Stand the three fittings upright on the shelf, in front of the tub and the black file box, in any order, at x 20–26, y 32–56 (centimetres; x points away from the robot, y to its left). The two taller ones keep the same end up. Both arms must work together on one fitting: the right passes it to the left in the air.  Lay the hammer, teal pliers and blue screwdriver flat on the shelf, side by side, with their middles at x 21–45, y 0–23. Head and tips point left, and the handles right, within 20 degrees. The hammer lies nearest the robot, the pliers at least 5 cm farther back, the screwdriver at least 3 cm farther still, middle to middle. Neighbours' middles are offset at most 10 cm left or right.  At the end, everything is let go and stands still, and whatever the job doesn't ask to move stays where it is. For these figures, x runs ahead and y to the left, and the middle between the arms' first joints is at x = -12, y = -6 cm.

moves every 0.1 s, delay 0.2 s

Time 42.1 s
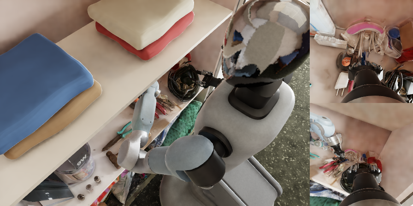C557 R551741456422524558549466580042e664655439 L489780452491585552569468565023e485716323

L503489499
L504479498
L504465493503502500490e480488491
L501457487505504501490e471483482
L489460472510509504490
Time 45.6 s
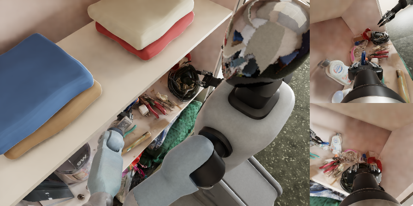C557 R551741456422524558549466580042e664655439 L470747407514546588573555460023e463680257

L496513517494508507490e500522521
L493517517492508507490e501525525
L489518517491508507490e503527528
L484521514490507507490e505528530
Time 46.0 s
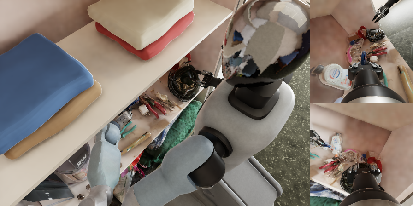C557 R551741456422524558549466580042e664655439 L470752412520554582563557447023e463686264

L482523511488505505490e507529532
L481525507487503504490e510528533
L481525503486501502490e512527533
L483526497485500500490e513526532
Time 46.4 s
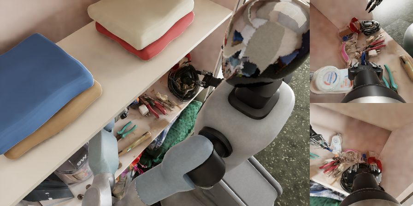C557 R551741456422524558549466580042e664655439 L465761416522569569551552432023e465697276

L487524494486499499490e514523531
L492522492486499497490e514520528
L498520490487499496490e514517526
L500516491490498496490e512514521
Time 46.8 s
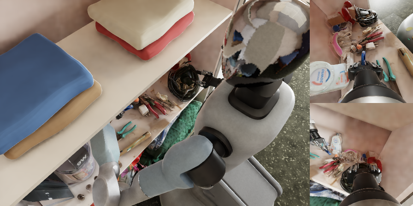C557 R551741456422524558549466580042e664655439 L459772414522582553550537422023e470707288

L502513491492498496490e510510514
L502508494495499497490e506506509
L501503498e503503504
hold
